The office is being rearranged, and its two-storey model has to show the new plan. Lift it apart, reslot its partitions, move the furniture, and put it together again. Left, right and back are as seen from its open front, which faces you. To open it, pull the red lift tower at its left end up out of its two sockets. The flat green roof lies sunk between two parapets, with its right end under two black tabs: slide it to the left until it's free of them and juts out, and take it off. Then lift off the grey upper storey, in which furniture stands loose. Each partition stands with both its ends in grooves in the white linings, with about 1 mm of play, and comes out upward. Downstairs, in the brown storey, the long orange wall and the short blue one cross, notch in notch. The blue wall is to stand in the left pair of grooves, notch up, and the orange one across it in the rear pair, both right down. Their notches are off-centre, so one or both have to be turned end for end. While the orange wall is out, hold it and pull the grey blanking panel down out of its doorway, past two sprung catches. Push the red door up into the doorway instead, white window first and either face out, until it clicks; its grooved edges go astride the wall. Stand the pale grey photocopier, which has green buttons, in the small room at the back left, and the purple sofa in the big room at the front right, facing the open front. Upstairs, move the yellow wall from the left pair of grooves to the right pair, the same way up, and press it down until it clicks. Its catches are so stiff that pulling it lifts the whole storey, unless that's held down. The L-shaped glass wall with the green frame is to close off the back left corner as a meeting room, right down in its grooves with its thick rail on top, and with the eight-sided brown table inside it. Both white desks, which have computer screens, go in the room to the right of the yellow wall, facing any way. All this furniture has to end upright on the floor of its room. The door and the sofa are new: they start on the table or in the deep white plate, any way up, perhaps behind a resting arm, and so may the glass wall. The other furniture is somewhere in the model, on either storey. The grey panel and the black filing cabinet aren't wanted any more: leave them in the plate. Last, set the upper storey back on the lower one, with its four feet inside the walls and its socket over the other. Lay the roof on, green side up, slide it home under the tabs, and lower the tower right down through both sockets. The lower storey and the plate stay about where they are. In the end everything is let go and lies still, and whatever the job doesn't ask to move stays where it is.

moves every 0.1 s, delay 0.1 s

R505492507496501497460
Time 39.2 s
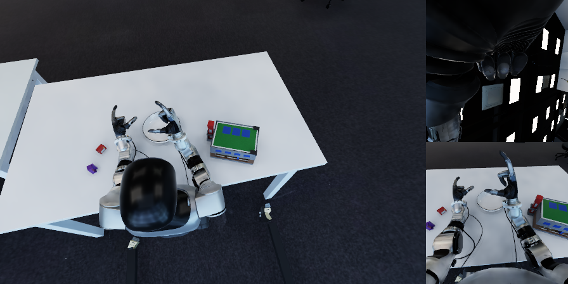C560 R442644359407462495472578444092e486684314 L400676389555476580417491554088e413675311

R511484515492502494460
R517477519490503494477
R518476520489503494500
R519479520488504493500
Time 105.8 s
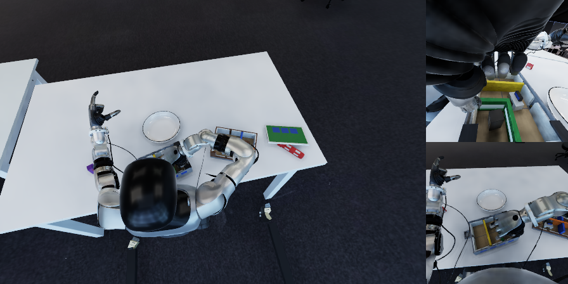C560 R458685328502600504596497529028e521650324 L389657387561503579431454555088e400671307

R499493510505522503500
R500493510504523503500
R500494511504523503500
R501495511503524503500
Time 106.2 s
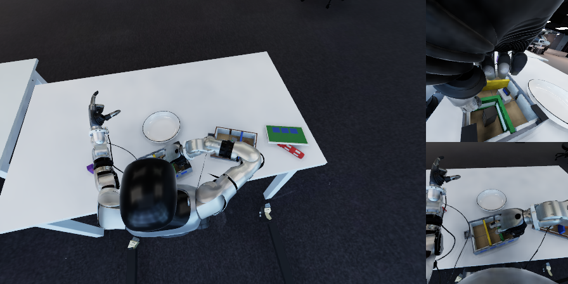C560 R458683330501600507600499503028e525650321 L389657387561503579431454555088e400671307

R500496512502523503500
R501497513502524503500
R502497513501524503500
R502498513500524504500
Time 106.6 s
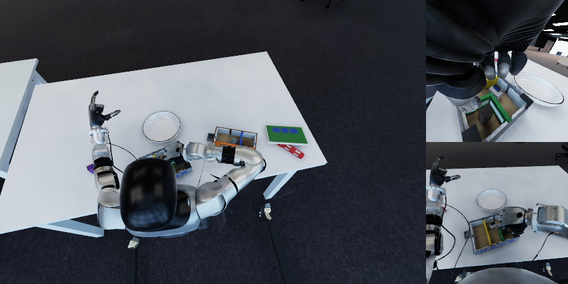C560 R458682333500600505596501472028e527651319 L389657387561503579431454555088e400671307

R502498513500523504500
R502499512499523505500
R502500512498523505500e494517502
R503502512496523505500e493519502
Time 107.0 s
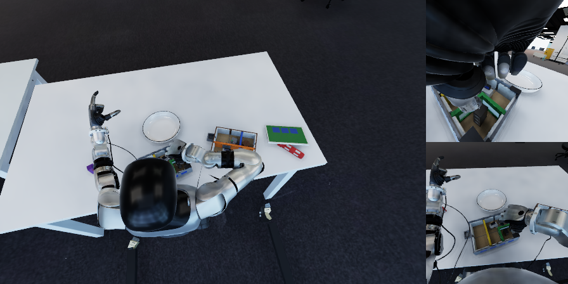C560 R459683335497600502587503451028e526654319 L389657387561503579431454555088e400671307

R503500513496522505500
R503499515497522506500
R503501513495522506500
R503503511494521506500
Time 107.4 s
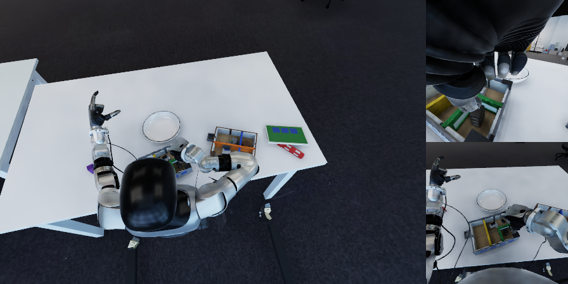C560 R459684338491599495571503430028e524660320 L389657387561503579431454555088e400671307

R503504510494519506500
R503503508496514505500
R503503508496513505500
R502503509495513505500e493514498
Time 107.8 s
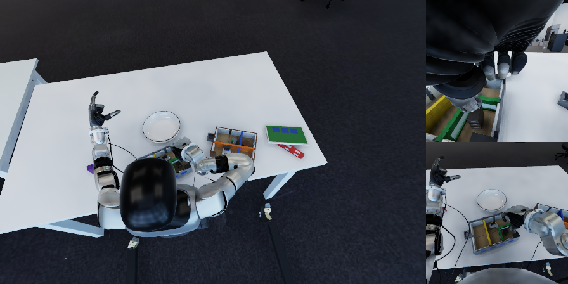C560 R459686340484598488556499417028e521663321 L389657387561503579431454555088e400671307

R501502509495513505500e493515498
R502499509499510504500
R502497508502506501500
R501497505503502501500
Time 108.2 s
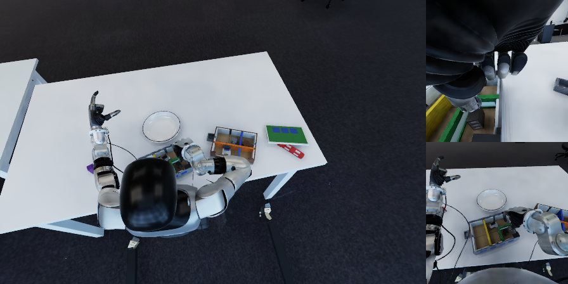C560 R460687341478596483546495411028e519667320 L389657387561503579431454555088e400671307

R501497504503501500500
R501498504503501500500
R500497504503501500500
R500497503
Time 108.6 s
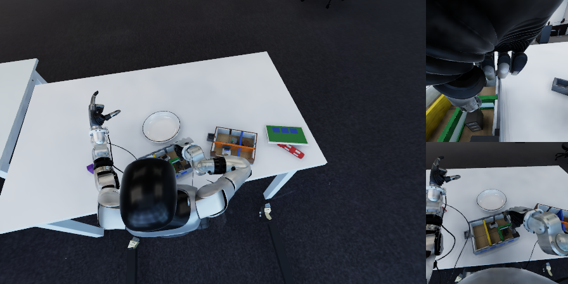C560 R460687342477596484545495411028e519667320 L389657387561503579431454555088e400671307

hold
hold
hold
hold
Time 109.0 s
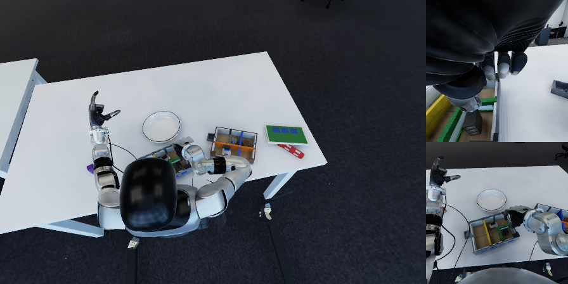C560 R460687342477596485545497411028e519667320 L389657387561503579431454555088e400671307

R502507502
R503513504501499501500
R504515505
R502512503
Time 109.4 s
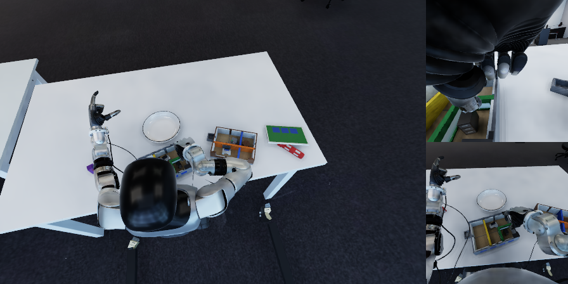C560 R461689343477596486545498411028e520669318 L389657387561503579431454555088e400671307

R500509501
R500509500
R500509499
R500510499
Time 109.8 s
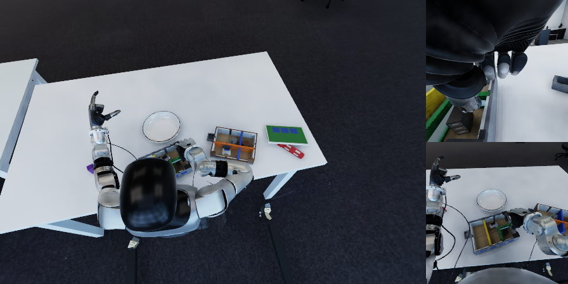C560 R461692344477596487545499411028e521671316 L389657387561503579431454555088e400671307

R500511498
R500508498
R499505497498499500471
R500504497498499500471e499505496
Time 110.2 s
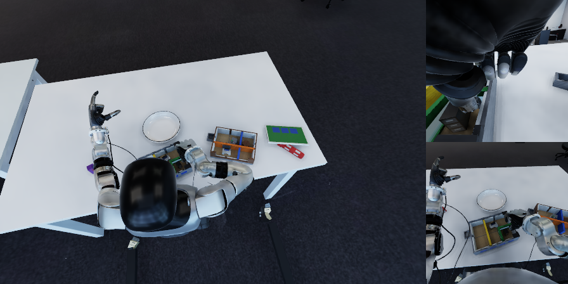C560 R461695344477596487545499411010e521672315 L389657387561503579431454555088e400671307

R500503498498500500493e500505496
R500502498
R500502498
R501503498
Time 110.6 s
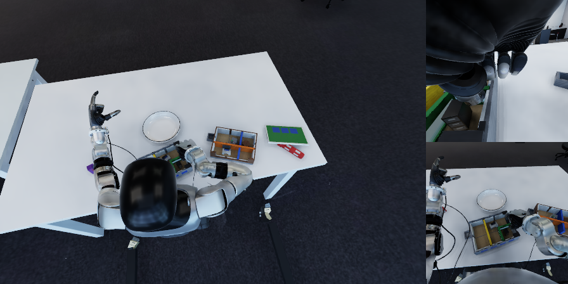C560 R461695344476596487545499411007e521673314 L389657387561503579431454555088e400671307

R501502498
R500502499
R500502499
R500502499
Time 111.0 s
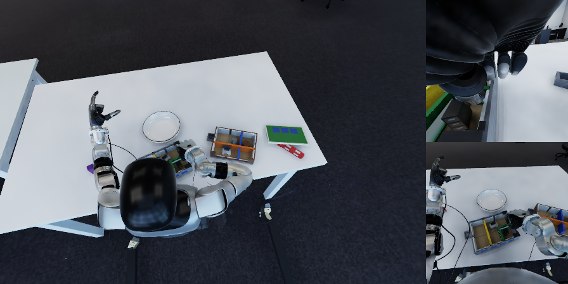C560 R461695344476596487545499411007e521673314 L389657387561503579431454555088e400671307

hold
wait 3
R500489499
R500476499
R500464499501500501497
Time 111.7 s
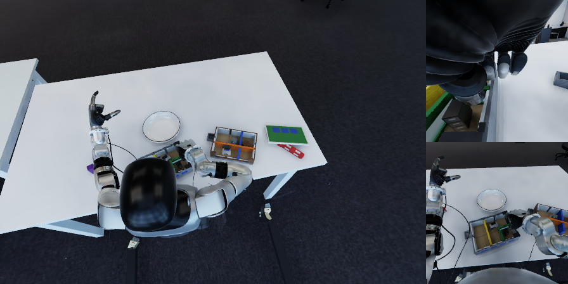C560 R461694344478596485546497411007e521672315 L389657387561503579431454555088e400671307

R500459499504500502497
R503466495511497502497
R506472491517494502497
R506480491518494502497
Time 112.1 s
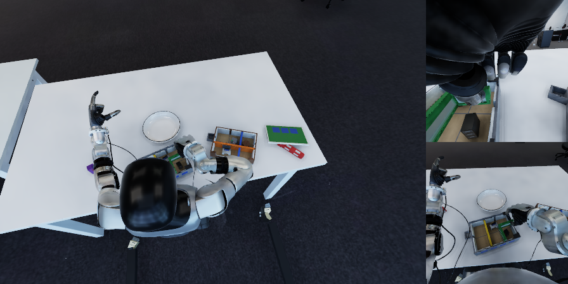C560 R463682342479597492548503412007e521667318 L389657387561503579431454555088e400671307

R502486492516494502497e508511486
R500490495514495502497e502525480
R501489498515495502497
R503486501516496502497
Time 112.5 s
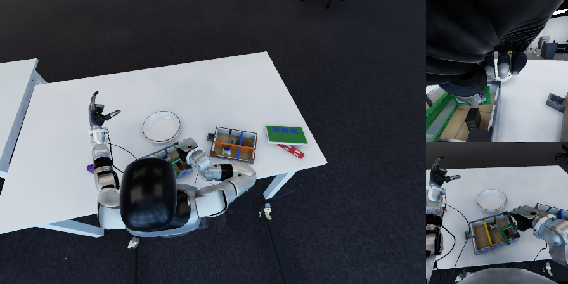C560 R464681338478597501554513417007e523673311 L389657387561503579431454555088e400671307

R503486501515496501497
R503486501514496501497
R503488500514496500497
R503490499513496500497
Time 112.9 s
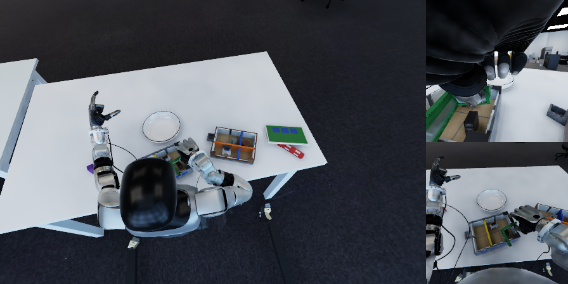C560 R464680337476596511558524422007e520683301 L389657387561503579431454555088e400671307

R504491499513496500497
R505492497515494499497
R504492495516492500497
R504491492518490500497
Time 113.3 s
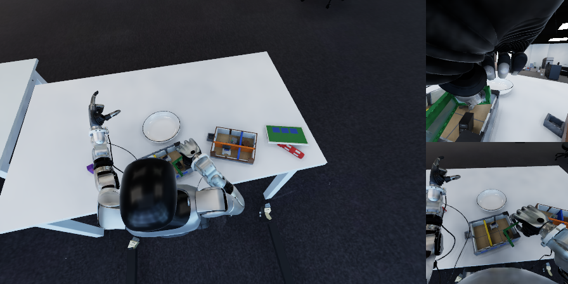C560 R466678336476594524561534428008e515689292 L389657387561503579431454555088e400671307

R504491491519488500497
R503491489521486501497e514494473
R503492488521484501497
R502492487520483502497
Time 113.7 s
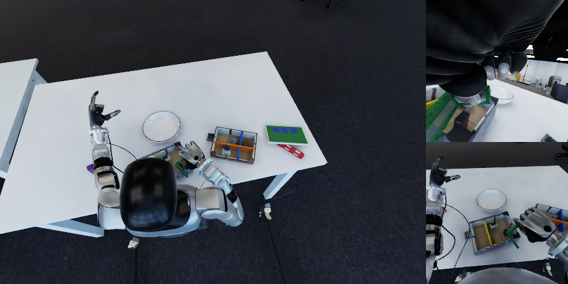C560 R469677334474588539569545443008e515690283 L389657387561503579431454555088e400671307

R502492488520483502497
R502492488519483502497
R503493489519482501497
R504495490518482500497e501499496
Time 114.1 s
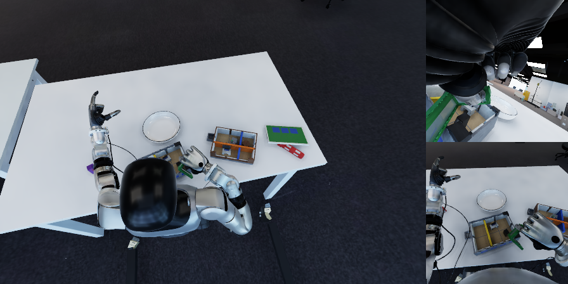C560 R471676331465578552577555468008e521686277 L389657387561503579431454555088e400671307

R504496490517482500497e498501500
R504497489516482500497
R505498489515481499497
R505499490514482498497
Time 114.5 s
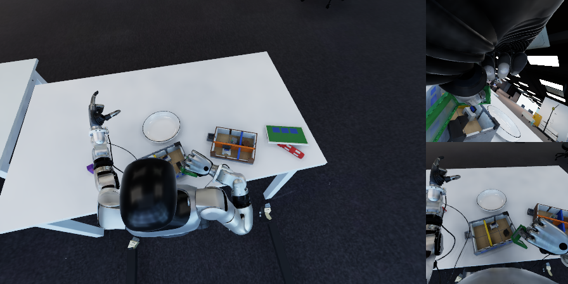C560 R473675328454566560582557500008e521686277 L389657387561503579431454555088e400671307

R504499491513483498497
R503499492510485499497
R503499492509486499497
R503499493507488499497
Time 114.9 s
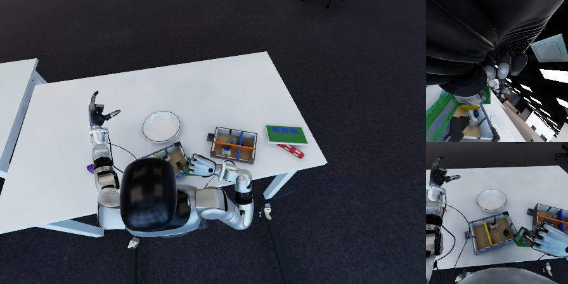C560 R475675326447560560582554520008e521686281 L389657387561503579431454555088e400671307

R502499494507489499497
R502499494506489499497e510493503
R502499494506489499497e513490501
R501499494506488498497
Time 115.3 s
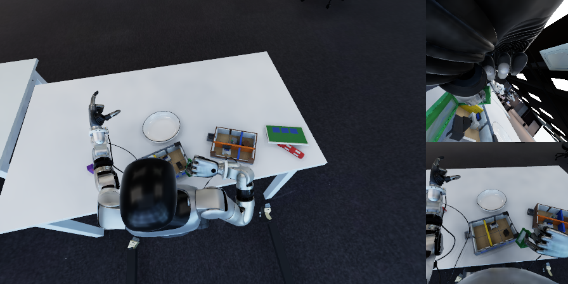C560 R476675325442557558581548534008e522685284 L389657387561503579431454555088e400671307

R500498494507486499497
R501499494508485498497
R502500494508484497497e516483506
R503500494508482496497e520478507
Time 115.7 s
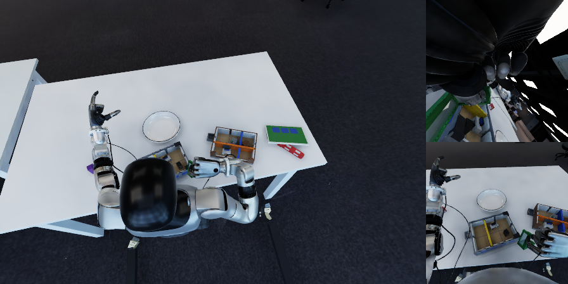C560 R477675324436555554577542549008e526682286 L389657387561503579431454555088e400671307

R503500494508481496497
R502500494508480496497
R503501494508479494497
R504502494508479492497
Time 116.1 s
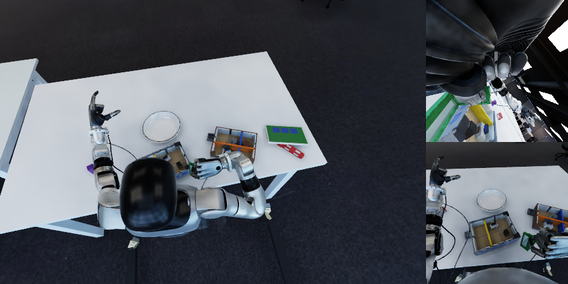C560 R479676323430556544565528570008e533673290 L389657387561503579431454555088e400671307

R503502494507479492497
R500501495504486497497
R499500496501493500497
R499499497499497502497
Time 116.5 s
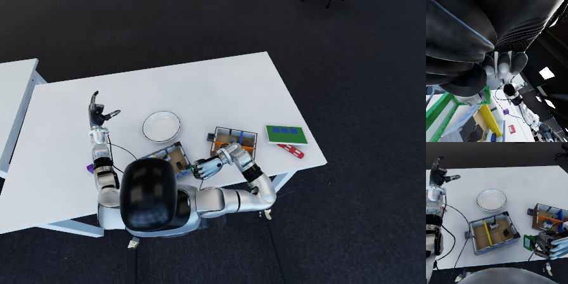C560 R480677322427559535554518582008e537663294 L389657387561503579431454555088e400671307

R500498498
R500498498
R500498498
R500498499
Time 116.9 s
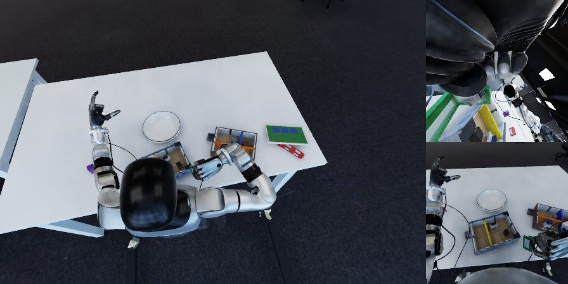C560 R480677322427559534553518583008e537663294 L389657387561503579431454555088e400671307

R500498499
hold
hold
hold
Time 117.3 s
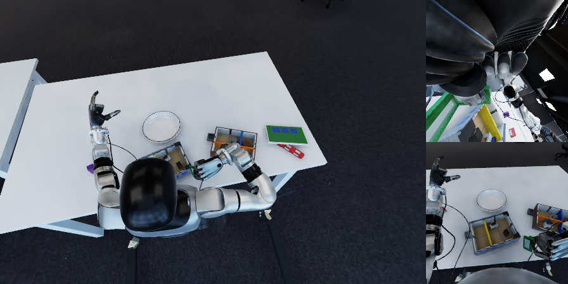C560 R480677322427559534553519583008e537663294 L389657387561503579431454555088e400671307

R501501499502494496497
R503503498504488492497
R504505498504485490497
R503507496502486491497
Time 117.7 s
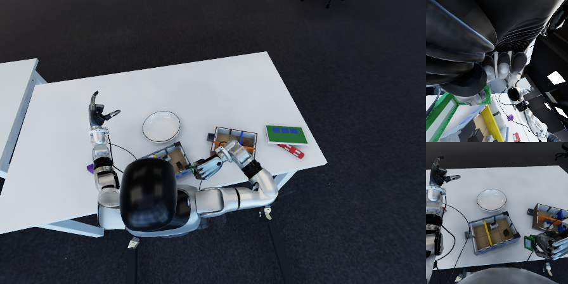C560 R480676322428562530546511588008e538658297 L389657387561503579431454555088e400671307

R502507496500489492497
R502508495499491492497
R503507496498492492497
R503507497499492492497
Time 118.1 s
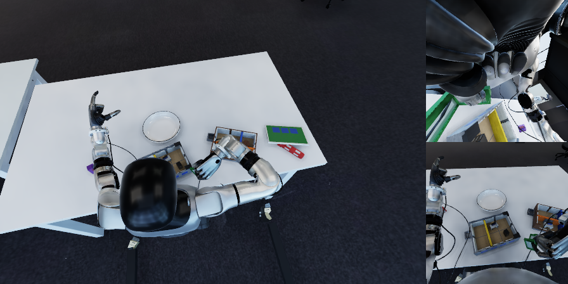C560 R481677321431568523534503594008e537649302 L389657387561503579431454555088e400671307

R503507497498493493497
R503508496498494493497
R504509496497494492497
R504508497498494492497
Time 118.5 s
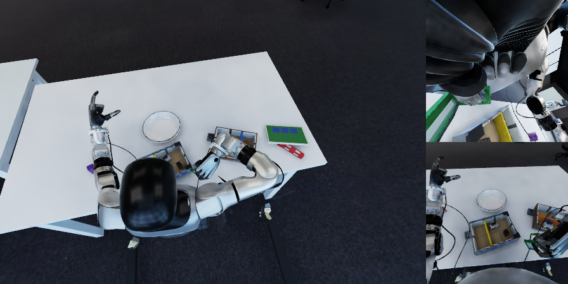C560 R481678321435574518525499597008e536643306 L389657387561503579431454555088e400671307

R504509497497494491497
R503510496497494490497
R504510497498492488497
R505511497498491486497
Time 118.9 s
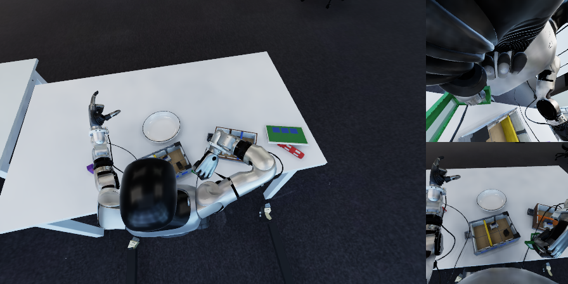C560 R482679321442581512514495599008e532636311 L389657387561503579431454555088e400671307

R506512498498491482497
R506514499498491480497
R506513501499492478497
R507513502500493477497
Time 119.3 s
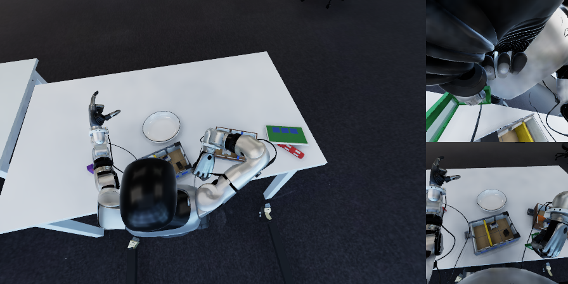C560 R483682321457590505501494600008e526631317 L389657387561503579431454555088e400671307

R506512503500495477497
R506512504500495477497
R505512505501497476497e463489517
R505512507502498476497e459489516
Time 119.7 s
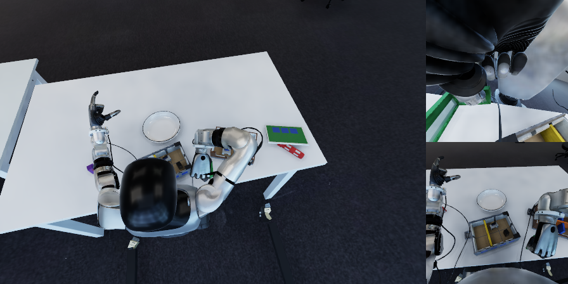C560 R484687321485599501489497599008e514627324 L389657387561503579431454555088e400671307

R505512507501500476497
R506512507501502478497
R504508507502502484497
R504507507502503487497
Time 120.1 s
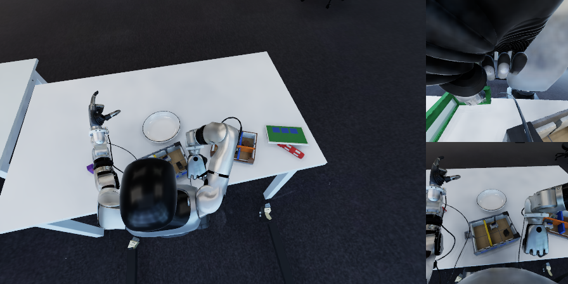C560 R484690322507600501486500599008e503626329 L389657387561503579431454555088e400671307

R503507507502503489497e476499503
R503508507502503488497e473500502
R503508507502503488497
R503506507502503491497
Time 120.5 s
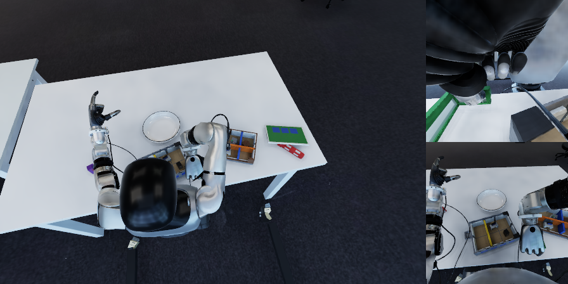C560 R485693323521598500489502599008e495627330 L389657387561503579431454555088e400671307

R503503506502502494497
R503500505502501497497
R503500503
R502500503
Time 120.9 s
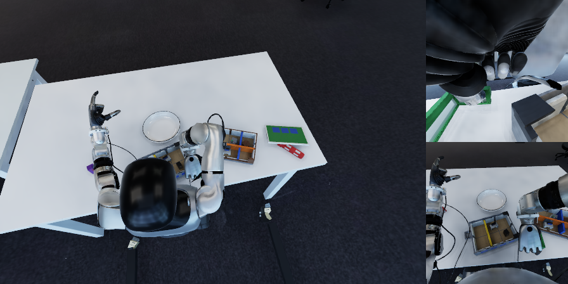C560 R485694324525597500490502600008e492628331 L389657387561503579431454555088e400671307

R502500503
R502500503
R502500502
hold
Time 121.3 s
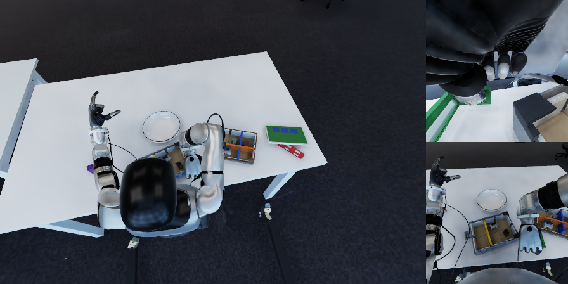C560 R485694324526597501491502600008e492628331 L389657387561503579431454555088e400671307

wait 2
R500502501
R500505501
R500508501
R500509500
R500509500
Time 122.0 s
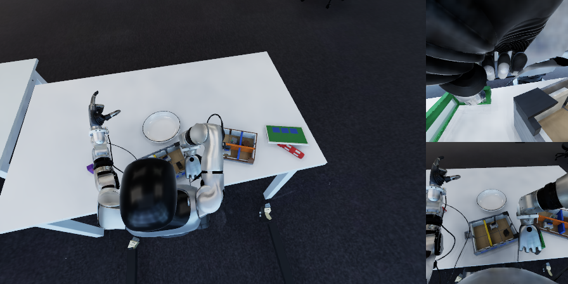C560 R485696324526596501491501600008e492629331 L389657387561503579431454555088e400671307

R500509500
R500509500
R500509500
R500506500
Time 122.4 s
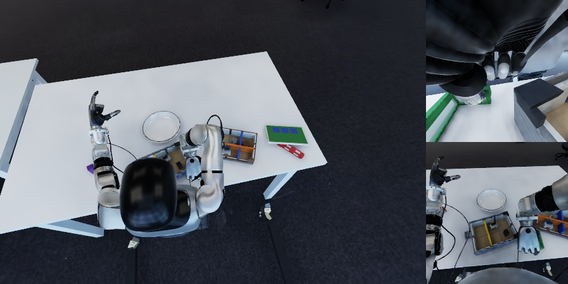C560 R485698324527596501492501600008e491631332 L389657387561503579431454555088e400671307

R500500500
hold
hold
hold
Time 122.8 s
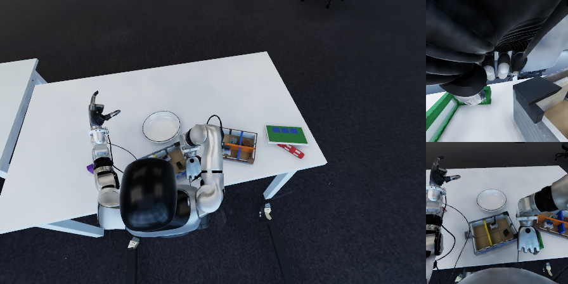C560 R485698325527596502492500600008e491631332 L389657387561503579431454555088e400671307

hold
R500501499499500500528
R500500500500500500528
R500500500500500500518
hold
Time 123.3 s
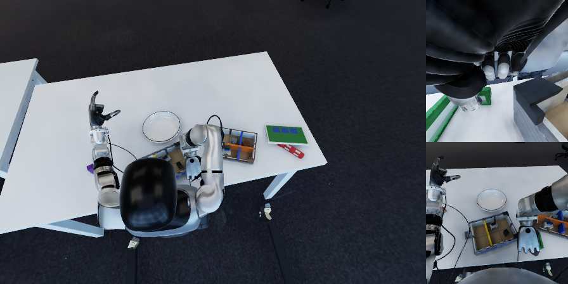C560 R485698324526596501492501600026e491631332 L389657387561503579431454555088e400671307

hold
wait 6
R500487500
R500474500
R497465498499501501500
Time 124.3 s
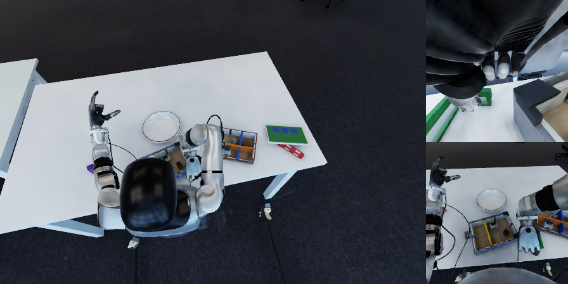C560 R485696325526596502491500600027e492630331 L389657387561503579431454555088e400671307

R494465495497501503500
R483471491495503510500
R473476487494505517500
R466482485493507522500
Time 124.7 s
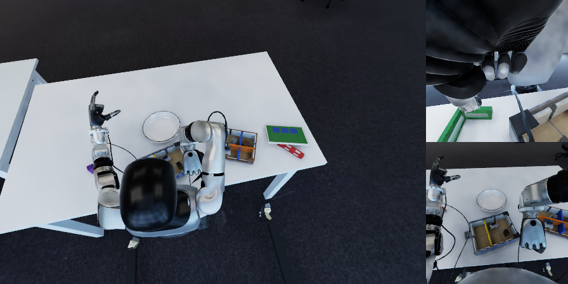C560 R482684324518598500493501600027e495621328 L389657387561503579431454555088e400671307

R463485486494507523500
R462487488495508523500
R461487490495509523500
R462486492495510523500
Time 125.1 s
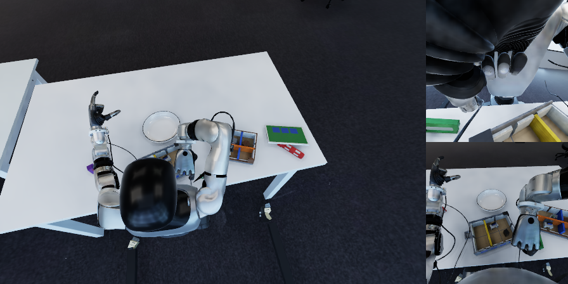C560 R471680320492600494502506600028e499620327 L389657387561503579431454555088e400671307

R462485493495511523500
R462483496495512522500
R463482497495513521500
R464481500495514521500
